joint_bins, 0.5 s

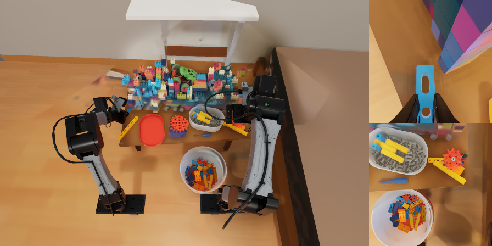R joints -12 77 98 -84 -6 -12, 274 -272 609, 48 0 -88, 1 -100 1, 98. L joints 16 119 67 -2 29 28, 478 276 312, 62 -34 -71, -41 -91 7, 14. Camera -122 -49 1233, 50 -1 -86, -1 -100 0

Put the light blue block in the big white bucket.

128 128 128 128 128 128 255 128 97 160 52 125 139 0
